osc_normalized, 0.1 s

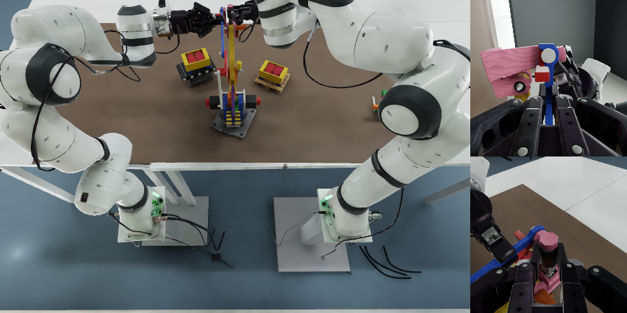R 554 33 354, 56 72 -41, 77 -64 -5, 23. L 520 75 345, 4 -100 2, -6 2 100, 10. Camera -294 6 982, 42 2 -91, 1 -100 -2

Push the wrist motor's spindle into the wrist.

[0.000, -0.001, -0.007, 0.000, 0.000, 0.000, 1.00, 0.000, 0.000, 0.000, 0.000, 0.000, 0.000, 1.00]
